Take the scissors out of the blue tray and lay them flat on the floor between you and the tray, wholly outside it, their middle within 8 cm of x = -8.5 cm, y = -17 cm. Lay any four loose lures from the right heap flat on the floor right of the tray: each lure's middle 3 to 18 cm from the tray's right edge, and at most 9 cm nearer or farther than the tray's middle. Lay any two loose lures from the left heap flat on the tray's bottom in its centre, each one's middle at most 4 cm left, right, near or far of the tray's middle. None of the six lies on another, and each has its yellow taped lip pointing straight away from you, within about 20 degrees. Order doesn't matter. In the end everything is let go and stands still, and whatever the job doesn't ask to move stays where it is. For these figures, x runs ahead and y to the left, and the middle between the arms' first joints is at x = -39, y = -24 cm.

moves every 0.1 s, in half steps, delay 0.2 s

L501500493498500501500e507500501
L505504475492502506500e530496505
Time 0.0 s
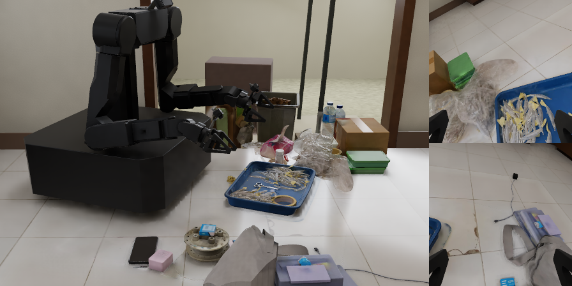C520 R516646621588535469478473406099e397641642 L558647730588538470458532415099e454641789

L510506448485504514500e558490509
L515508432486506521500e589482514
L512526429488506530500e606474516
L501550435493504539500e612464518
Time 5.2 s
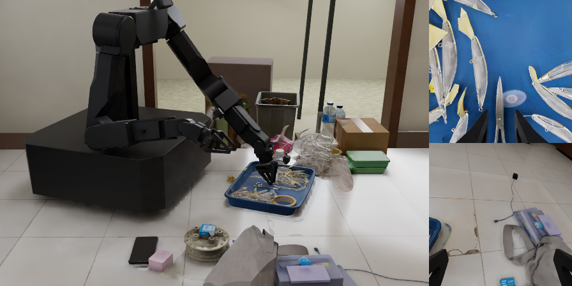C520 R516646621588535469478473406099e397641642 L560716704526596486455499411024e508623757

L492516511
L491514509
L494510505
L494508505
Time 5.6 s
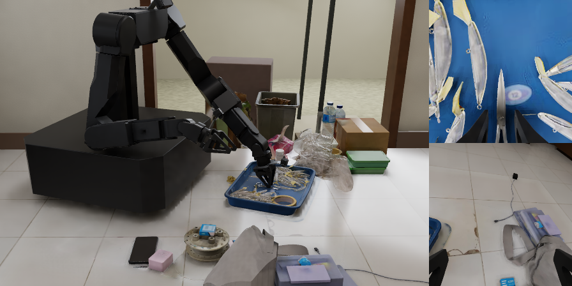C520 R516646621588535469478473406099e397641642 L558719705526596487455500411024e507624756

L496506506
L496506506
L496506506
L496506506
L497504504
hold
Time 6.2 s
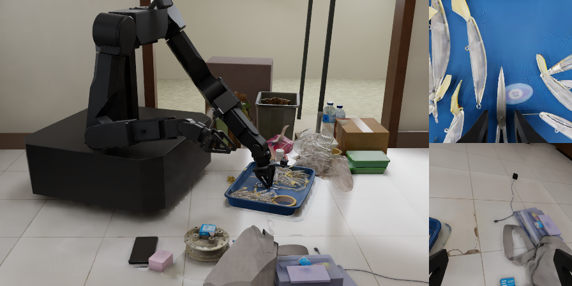C520 R516646621588535469478473406099e397641642 L558720706525596487456500410024e507624756

hold
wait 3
L501500502500500500481
L500500500500500500481
L501500502500500500493
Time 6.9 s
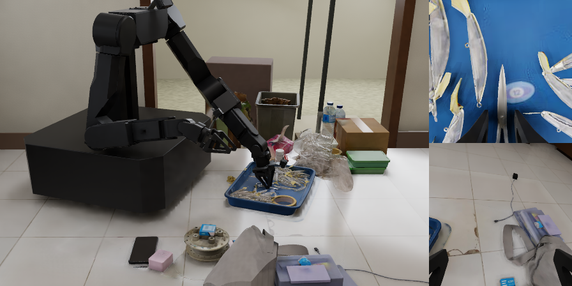C520 R516646621588535469478473406099e397641642 L557720706525596487455500411013e507624756

hold
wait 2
L502498504500506500500
L502496504500512500500
L504494507502522499500
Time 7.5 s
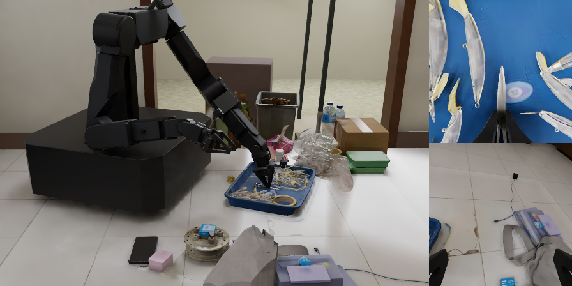C520 R516646621588535469478473406099e397641642 L557720705525596486455499411008e507624756

L505492511502532499500
L502478513503528496500
L500464513503522496500
L486436503500514496500
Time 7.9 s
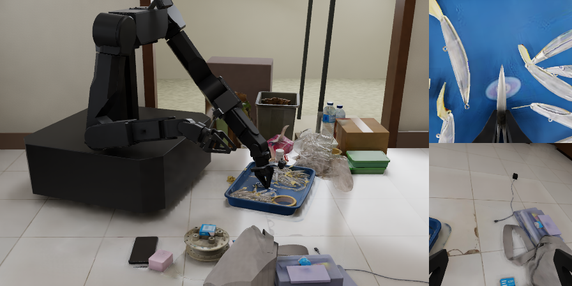C520 R516646621588535469478473406099e397641642 L555720705520596483440498420008e508623761

L471420496500506496500
L465422479494508496500
L471430474491508496500
L489454483495506494500
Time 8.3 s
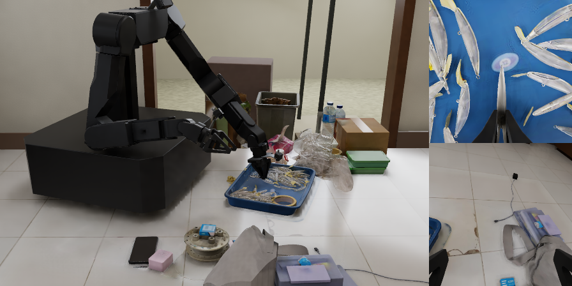C520 R516646621588535469478473406099e397641642 L551710708519597485438500422008e507623770

L499480498498506496500
L505494506
L508496512
L508494512
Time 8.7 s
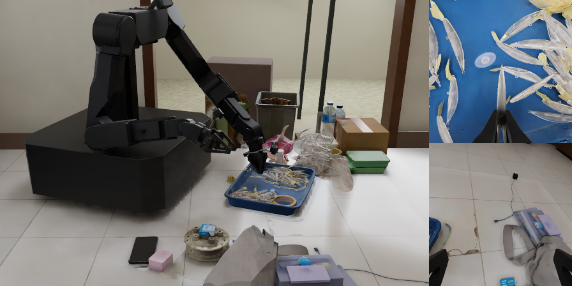C520 R516646621588535469478473406099e397641642 L548704704520596481436498423008e506623774

L508494512
L506496508
L504496500
L502494495
L503494496
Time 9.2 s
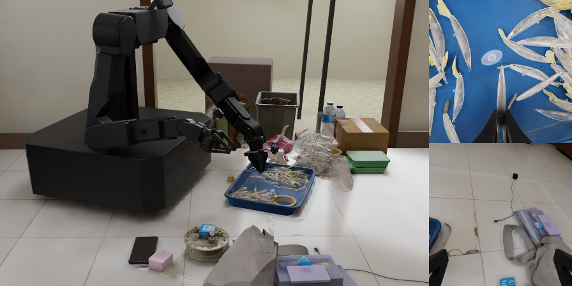C520 R516646621588535469478473406099e397641642 L549704706521596482436499423008e506623775

hold
hold
hold
L479500495500512500500
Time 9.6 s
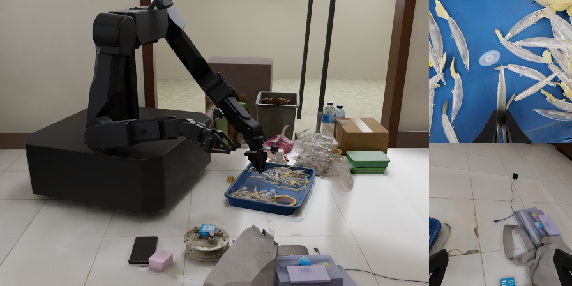C520 R516646621588535469478473406099e397641642 L549703705521596482435499424008e506622776

L456498488500526500500
L422494478500544500500
L395496472498558501500
L378500469499564503500
L380498470499564503500
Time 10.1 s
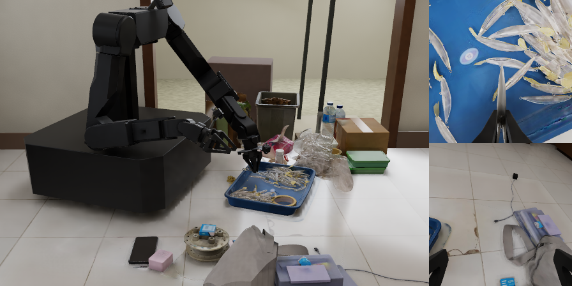C520 R516646621588535469478473406099e397641642 L537702701516596476416501447008e507621778

L384496469499562503500
L390498468498560501500
L416518475498562501500
L450534476498562501500
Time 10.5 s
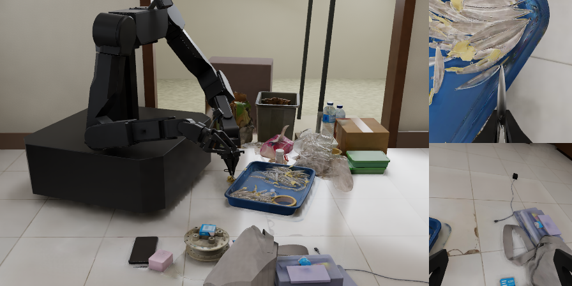C520 R516646621588535469478473406099e397641642 L515703696504596473401500485008e507621779

L494556483501546497500
L513576487503534496500
L514570497505516497500
L518554500505500497500
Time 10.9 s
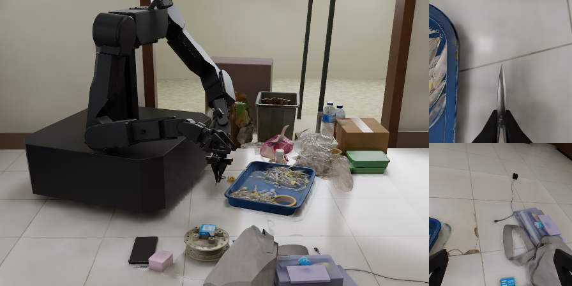C520 R516646621588535469478473406099e397641642 L503712693490595470405500530008e510620771

L513532496
L504522494
L496510488
L496504487
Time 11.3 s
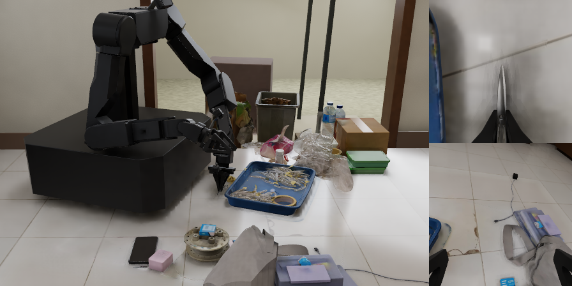C520 R516646621588535469478473406099e397641642 L506720694492596473405500530008e510621765

L497502486
L498502487
L497500490
hold
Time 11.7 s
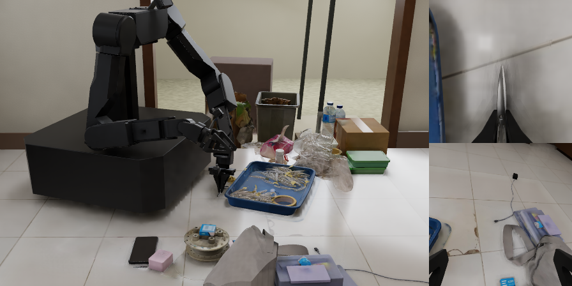C520 R516646621588535469478473406099e397641642 L506720694492596473405500530008e510621764

hold
hold
hold
hold
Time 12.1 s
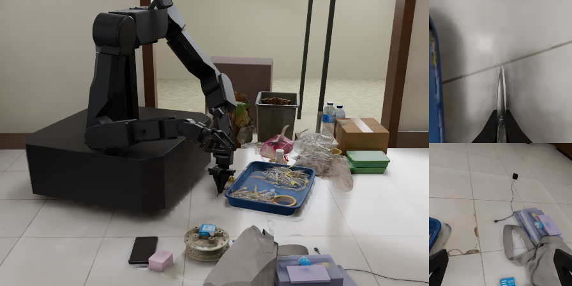C520 R516646621588535469478473406099e397641642 L506720693492596473405500530008e510621763

L499500498500500500522
L499500498500500500522
L500500500500500500514
hold
hold
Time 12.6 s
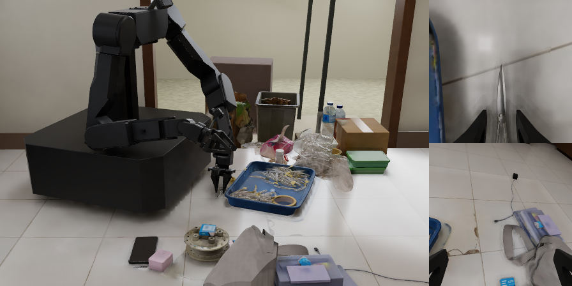C520 R516646621588535469478473406099e397641642 L505720693492596472405500530028e510621763

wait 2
L501490502
L501482502
L500450500497484499500
L503420501497470499500
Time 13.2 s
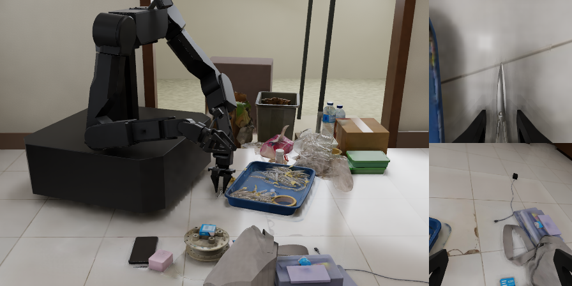C520 R516646621588535469478473406099e397641642 L505720693492596474405500530028e510621764

L521414523493460499500
L529424539491456500500
L543438559492454502500
L561444568493454499500
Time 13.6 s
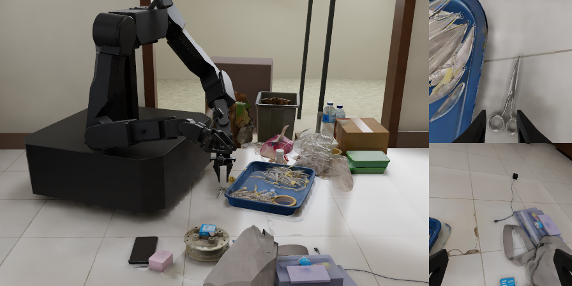C520 R516646621588535469478473406099e397641642 L510707695501596473400503508028e510620774

L568448573496454497500
L568450573496454497500
L564450571495454498500
L565450573495452498500
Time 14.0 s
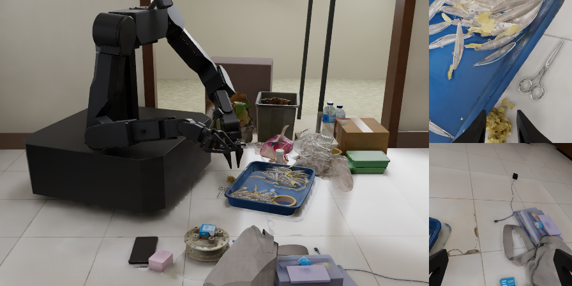C520 R516646621588535469478473406099e397641642 L523698708512596473403505474028e507617790

L569450575496452497500
L571450574496454497500
L571450574496454496500
L570450577497452495500
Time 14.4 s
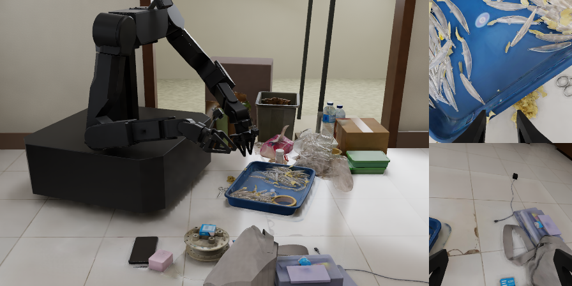C520 R516646621588535469478473406099e397641642 L539688724523595478421505439028e504613802

L555458566497460499500
L546464551496470497500
L524478530499484498500
L505490515
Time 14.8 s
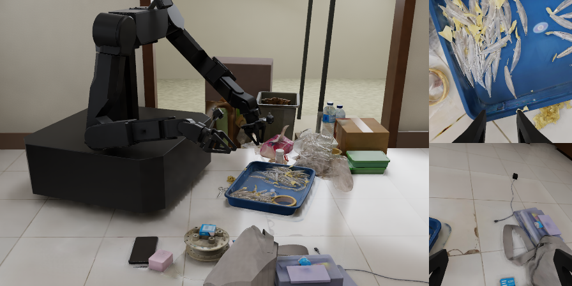C520 R516646621588535469478473406099e397641642 L550681735530594484440506421028e503610807

L498494505
L499494507
L498494505
L499494507
L501494506
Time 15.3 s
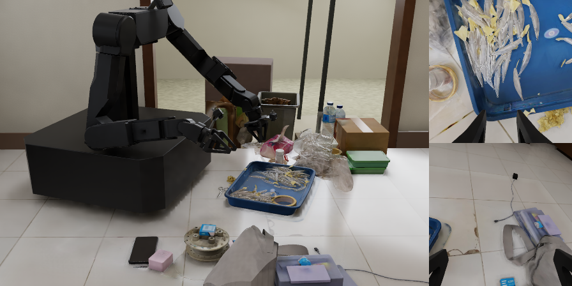C520 R516646621588535469478473406099e397641642 L552680737531594486443506418028e503609808

L502498508
hold
hold
hold
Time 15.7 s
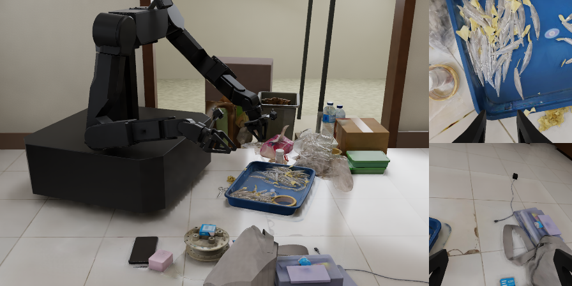C520 R516646621588535469478473406099e397641642 L552679737531594486443506418028e503609808

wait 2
R508500507503498501500e506500495
R525502528510492502500e522498478
R549504558521484505500e545494455
R562512576524478513500e567486433
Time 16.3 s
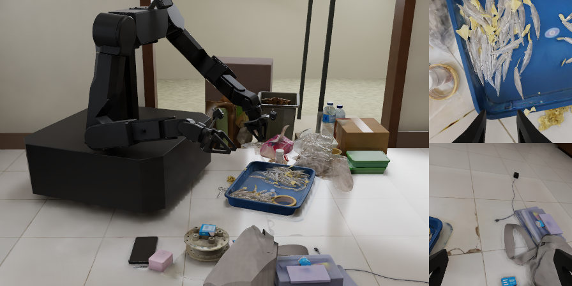C520 R518646624589537472479478405099e400640639 L552679738531594486443506418028e503609808

R562524588524474522500e579476421
R546544598523470533500e585466415
R524560593521470543500e587456414
R499574574514474551500e584448418
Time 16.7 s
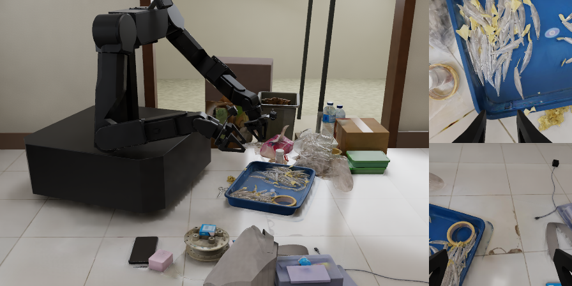C520 R528650640586551494495496400099e411637629 L552679738531594486443506418028e503609808

R476582550507478555500e576442424
R459580525503482555500e565442432
R451570500498488550500e551446446
R456554484495494540500e536458460
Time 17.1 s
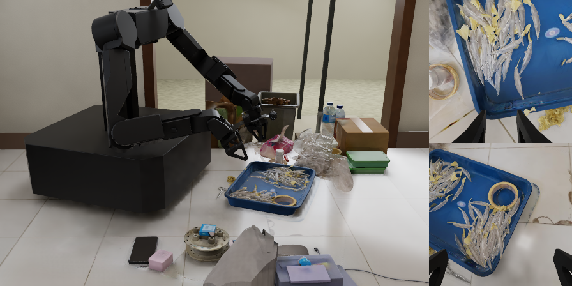C520 R526664657561578518511513402099e427628615 L552679738531594486443506418028e503609808

R471534481495498525500e521472474
R488516486496500509500e509486487
R496506491
R499504489
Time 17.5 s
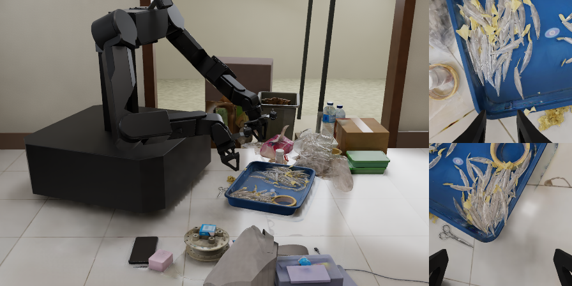C520 R519672657540590520512516402099e434621608 L552679738531594486443506418028e503609808

R499502489
R499502489
R499502489
R500502491
R499502494
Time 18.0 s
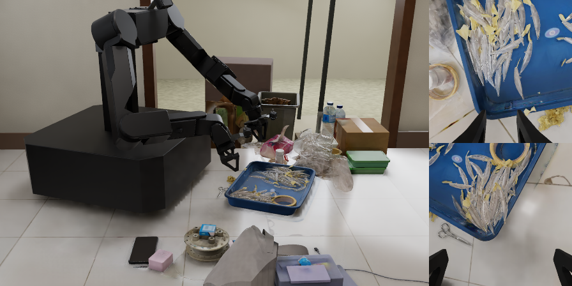C520 R519673656539590519512515402099e434621607 L552679738531594486443506418028e503609808

R499502498
hold
hold
hold
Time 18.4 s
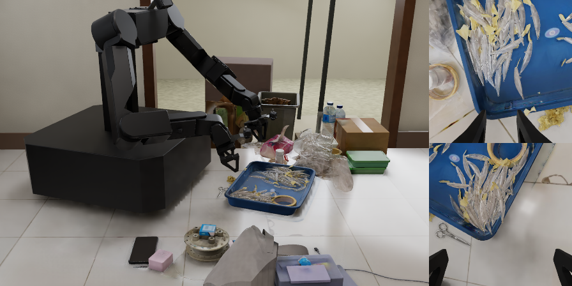C520 R519673656539590519512515402099e435620607 L552679738531594486443506418028e503609808

R508516503499500507489
R519532506501498515489
R535558516502496526473
R546574530504494530478
R551586530504496534467
R546590520501498538479
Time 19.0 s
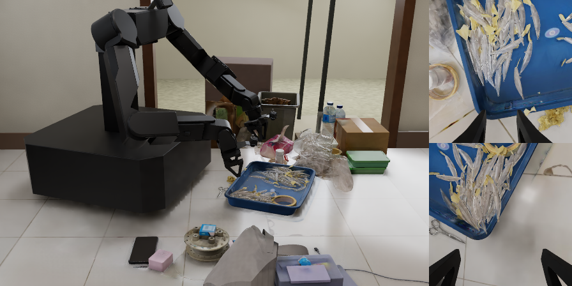C520 R522681655526595519512516402070e443620610 L552679738531594486443506418028e503609808

R538588514499498534473
R529584514499498530485
R507564510498500519493
R493542504498504510500
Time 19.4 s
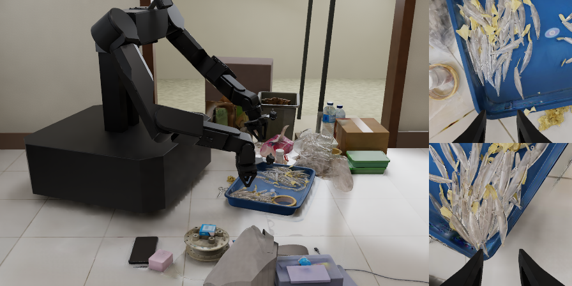C520 R532699660502598522512521403024e462618623 L552679738531594486443506418028e503609808

R491518504
R494508510
R499502521
R501500520
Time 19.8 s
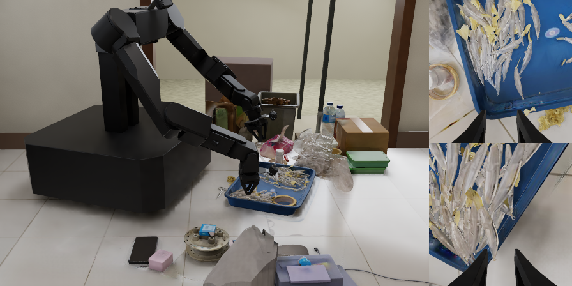C520 R531704658498598520509520402025e467618628 L552679738531594486443506418028e503609808

R501500520
R499500521
R501500520
R501500515
R498502510
R496502502
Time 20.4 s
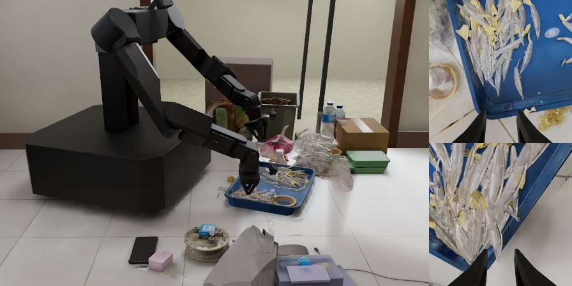C520 R532703660498598521510521403025e467618629 L552679738531594486443506418028e503609808

hold
hold
hold
hold
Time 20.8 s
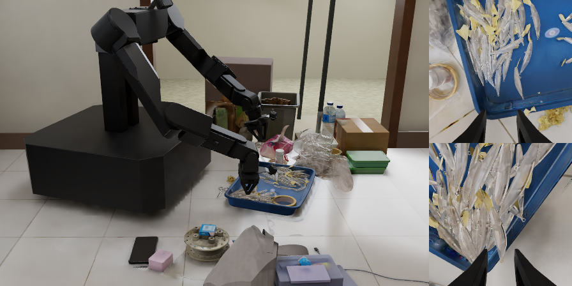C520 R531704660498598521510521403025e467618629 L552679738531594486443506418028e503609808

R497508499
R493514499
R486522498
R482528500
R485528501
R489524501
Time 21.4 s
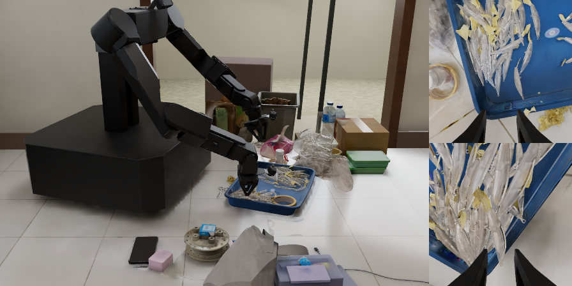C520 R530706660499598521510521403025e467619630 L552679738531594486443506418028e503609808

R492516502
R492514502
R494510501
R495506503
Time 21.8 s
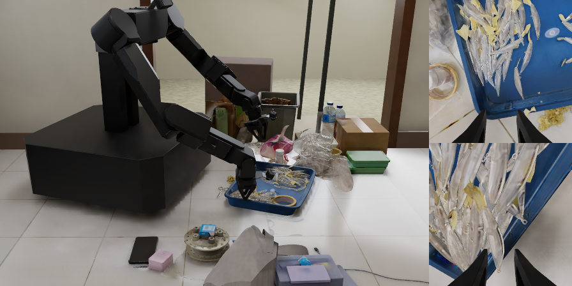C520 R529709660499598522509522403025e467619631 L552679738531594486443506418028e503609808

R496504502
R499504503
R498504501
R499502503
hold
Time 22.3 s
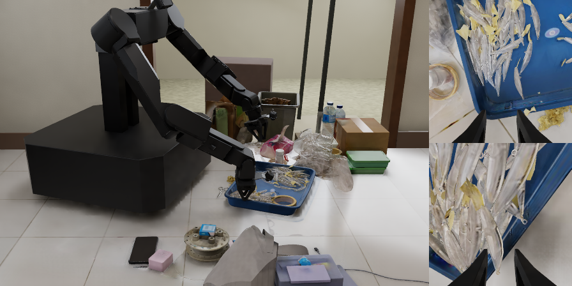C520 R528710660498598521509521403025e467620631 L552679738531594486443506418028e503609808

hold
R501500502499498498482
R500500500500498500482
R498500505503500501493
